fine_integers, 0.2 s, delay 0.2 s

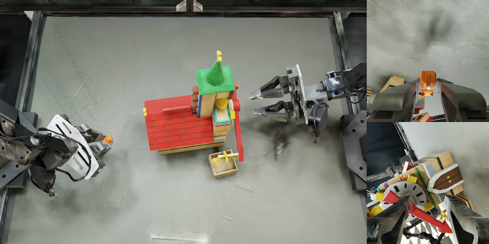R 90 -154 92, -12 95 -29, -37 -31 -87, 44. L 1 193 68, 33 -38 -86, 73 68 -1, 22. Camera -267 12 839, 38 0 -92, 1 -100 0
8987,-15379,9150,-18625,2788,3756,4443,62,19251,6774,10536,24274,-3018,2153

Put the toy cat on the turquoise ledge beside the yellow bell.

8862,-15422,9254,-18494,2226,3463,4396,-826,18039,9509,9971,24465,-3347,0
